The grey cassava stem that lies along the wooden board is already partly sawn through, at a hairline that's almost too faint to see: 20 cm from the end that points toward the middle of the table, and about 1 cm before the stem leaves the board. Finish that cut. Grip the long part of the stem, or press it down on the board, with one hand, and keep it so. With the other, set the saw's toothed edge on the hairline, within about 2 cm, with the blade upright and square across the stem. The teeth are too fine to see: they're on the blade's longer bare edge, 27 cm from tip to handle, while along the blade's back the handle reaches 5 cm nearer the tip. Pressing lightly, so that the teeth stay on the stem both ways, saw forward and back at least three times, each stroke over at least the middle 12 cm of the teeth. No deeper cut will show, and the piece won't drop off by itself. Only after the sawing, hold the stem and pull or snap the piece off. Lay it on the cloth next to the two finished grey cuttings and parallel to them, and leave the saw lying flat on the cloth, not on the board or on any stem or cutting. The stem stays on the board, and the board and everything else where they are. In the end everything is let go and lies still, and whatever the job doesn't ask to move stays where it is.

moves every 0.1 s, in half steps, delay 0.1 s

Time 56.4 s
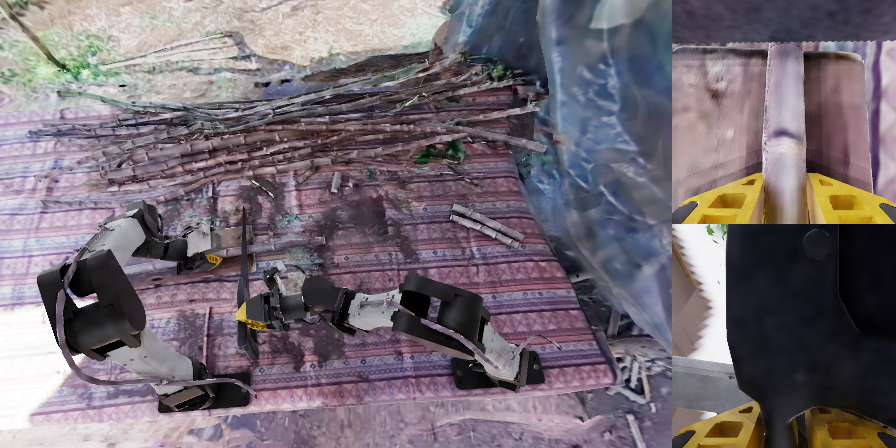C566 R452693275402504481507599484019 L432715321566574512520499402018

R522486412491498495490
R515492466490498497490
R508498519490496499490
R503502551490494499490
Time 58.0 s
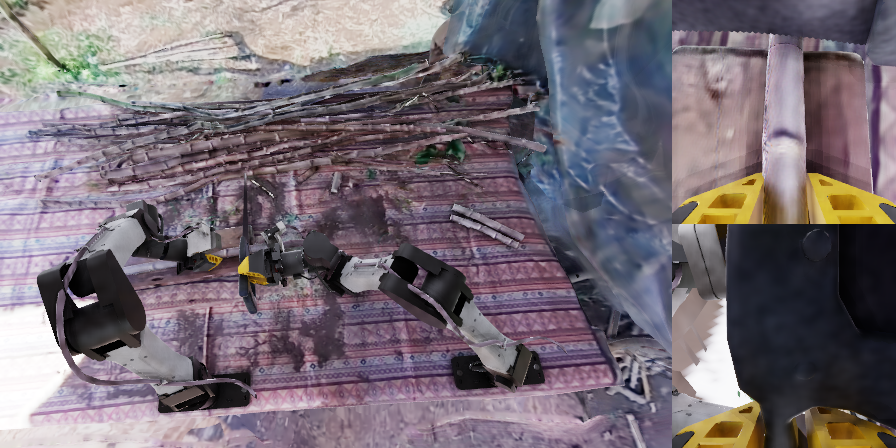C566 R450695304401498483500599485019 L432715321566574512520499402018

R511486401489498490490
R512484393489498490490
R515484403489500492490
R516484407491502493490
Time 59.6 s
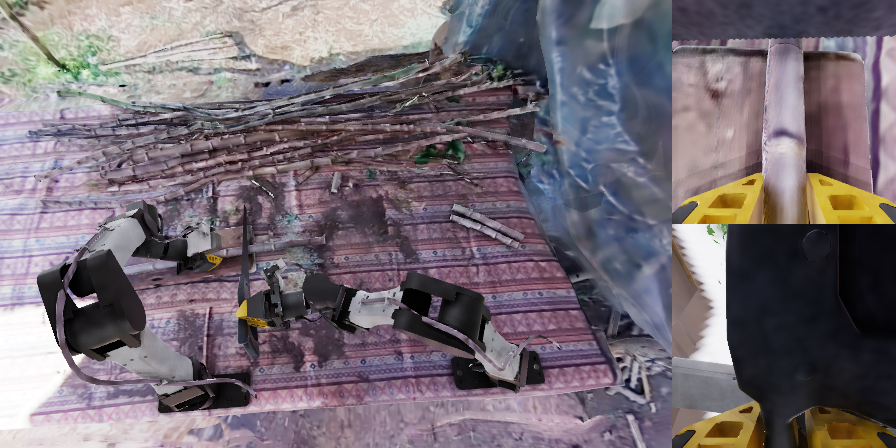C566 R452693283402502481506598483019 L432715321566574512520499402018

R491514567496496503490
R493516566
R493514570497498504490
R493510572499500504490
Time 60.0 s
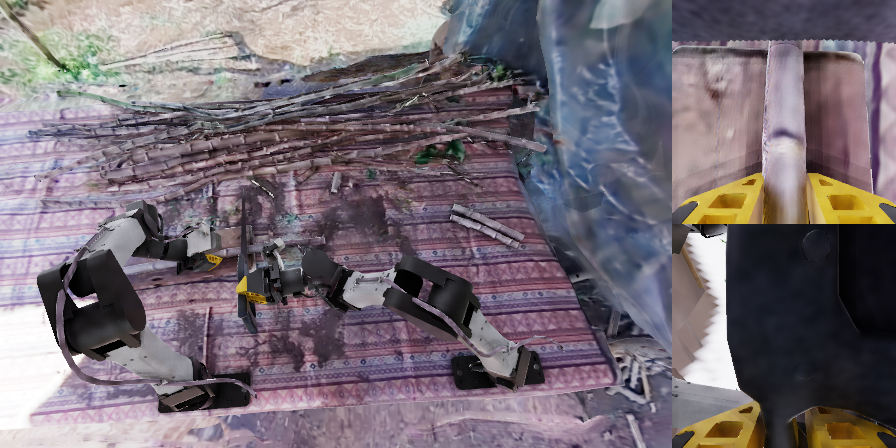C566 R450694296402499481502599484019 L432715321566574512520499402018

R494508560499500504490
R501500504496500499490
R507494450493500495490
R508490422491500493490
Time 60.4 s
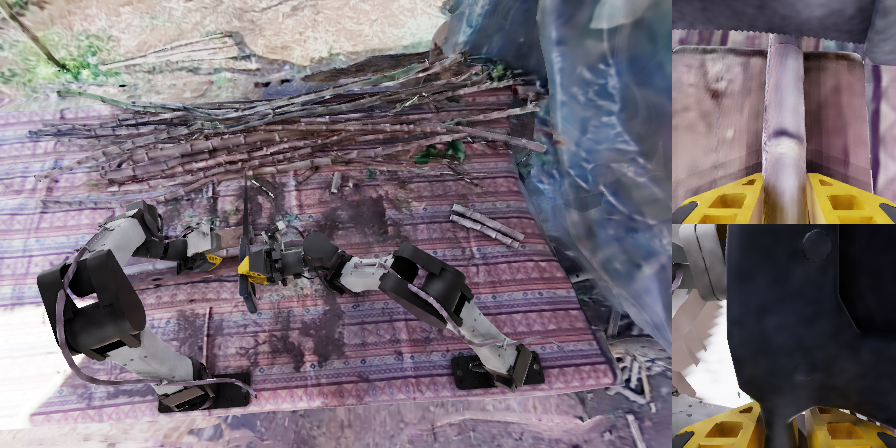C566 R450695304401498483500599485019 L432715321566574512520499402018

R511486401489498490490
R512484393489498492490
R515486403489500492490
R516486409491502493490
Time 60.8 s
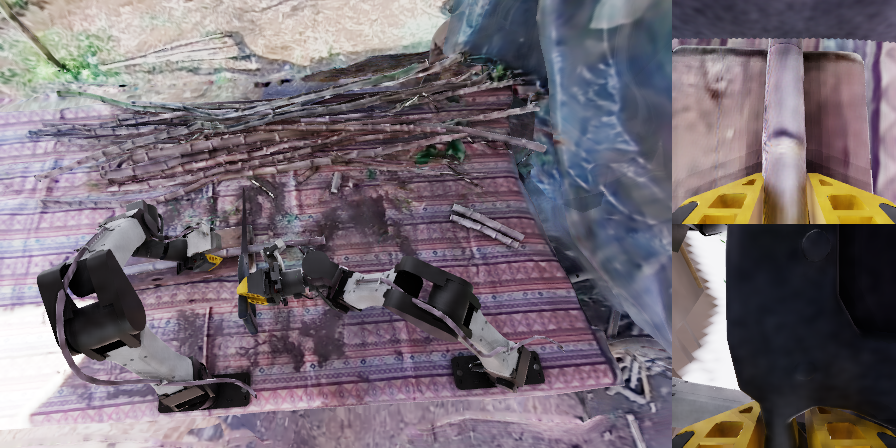C566 R451694288402501481504599484019 L432715321566574512520499402018

R518484410491504493490
R518484412491504493490
R518486410491502493490
R520486408491500493490
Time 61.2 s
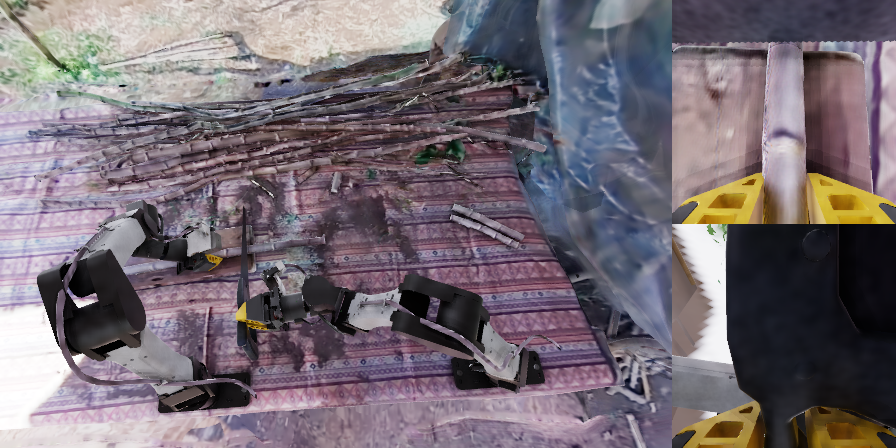C566 R452693275402504481507599484019 L432715321566574512520499402018

R522486412491498495490
R514492468490498497490
R507498521490496499490
R503502551490494499490
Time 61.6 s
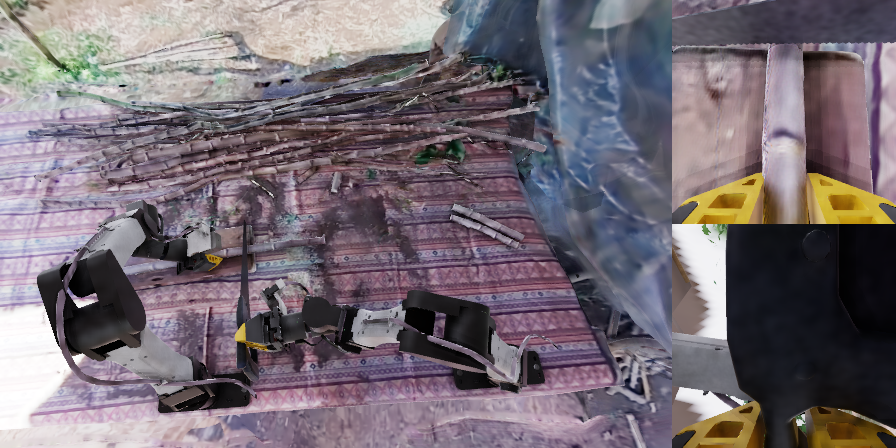C566 R453693268402505481508598484019 L432715321566574512520499402018

R497506570492494501490
R492512578494496501490
R491516569494496501490
R491514565496496501490
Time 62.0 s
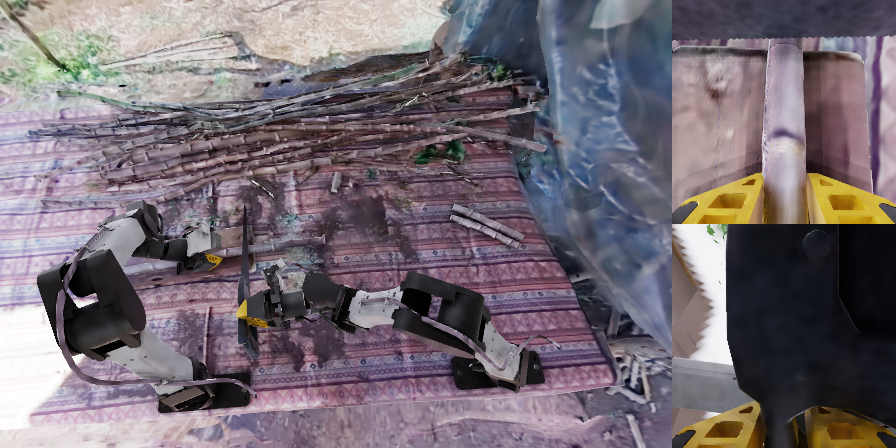C566 R452693283402502481506598483019 L432715321566574512520499402018

R492516563496496501490
R494514560496496501490
R497514540
R498512532496498501490
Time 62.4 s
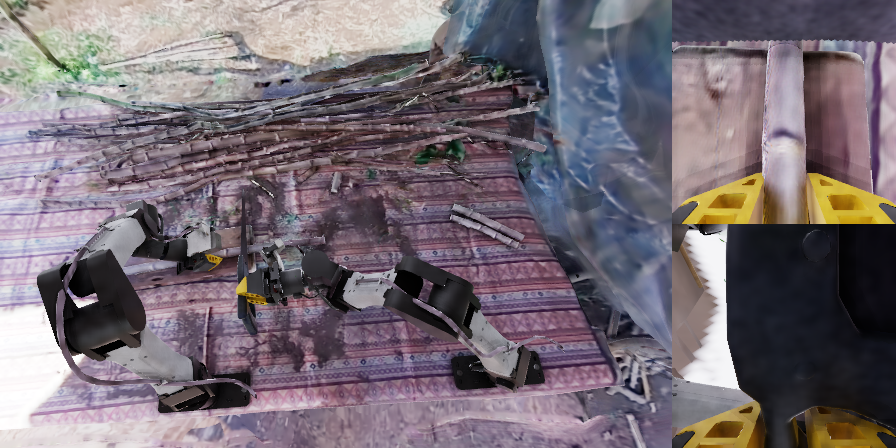C566 R451694293402500481503599484019 L432715321566574512520499402018

R497510526
R497510526496500499490
R499508526
R497506522496500499490
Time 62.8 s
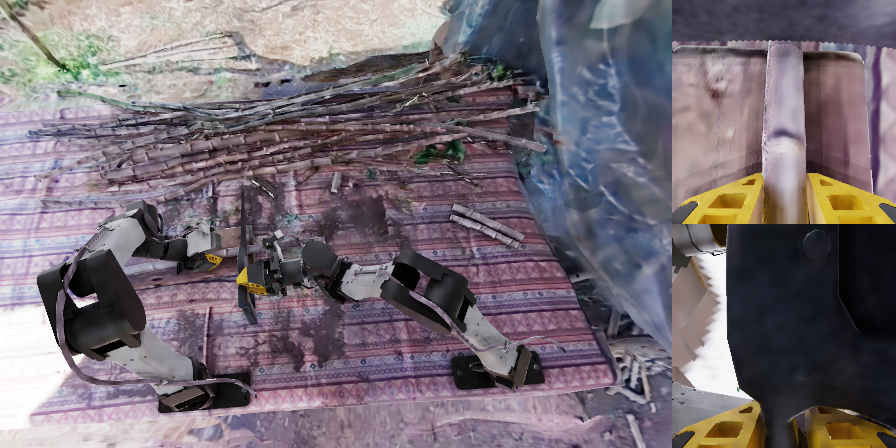C566 R450694298402499480502599484019 L432715321566574512520499402018

R498506518
R498506516496500501490
R498504516
R498504518
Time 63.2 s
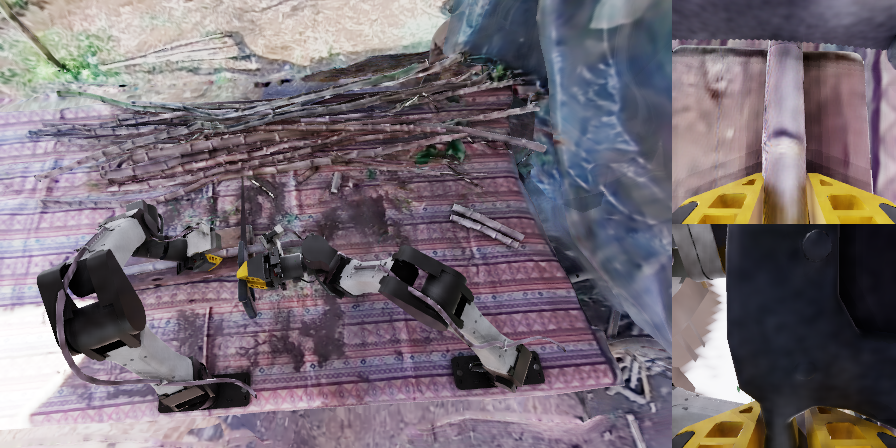C566 R450695301402498480501599485019 L432715321566574512520499402018

R500504514
R499504508
R500504502
hold
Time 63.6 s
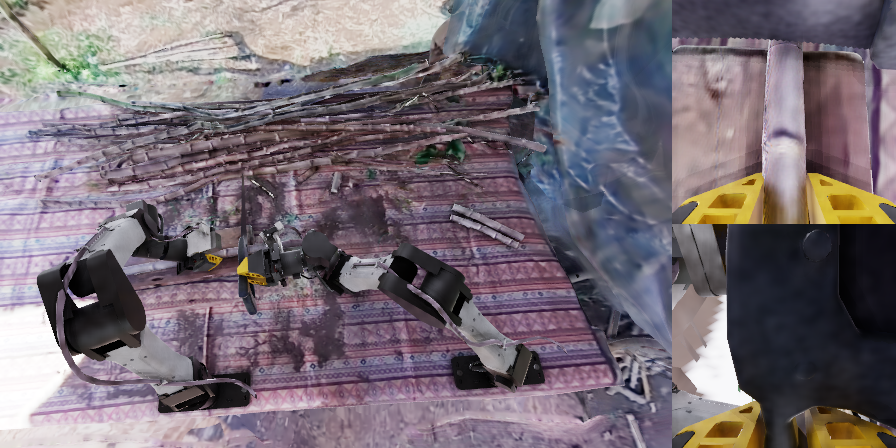C566 R450695304402497481500599485019 L432715321566574512520499402018

hold
R498504498
hold
R500504500
R500504498
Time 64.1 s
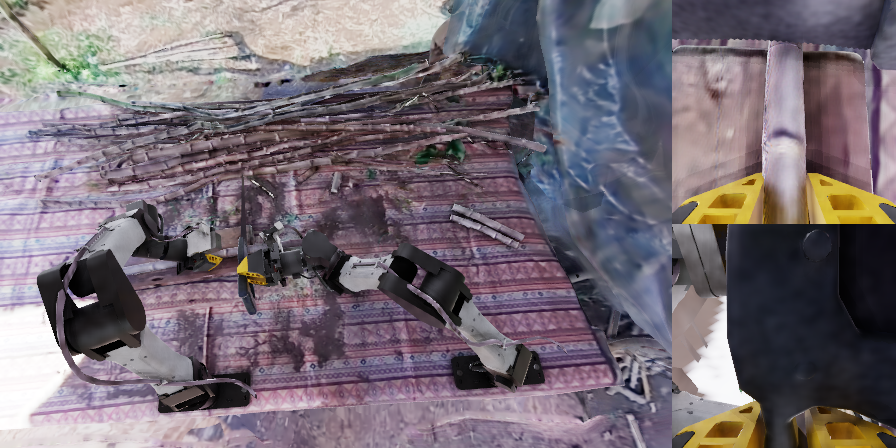C566 R449694304402497481500599484019 L432715321566574512520499402018

R500504498
R500506498
R500504498
R500504498
R500504498
R500492498
R500478498
R515458496500500498490
R527438494501500496490
R552432487506500487490
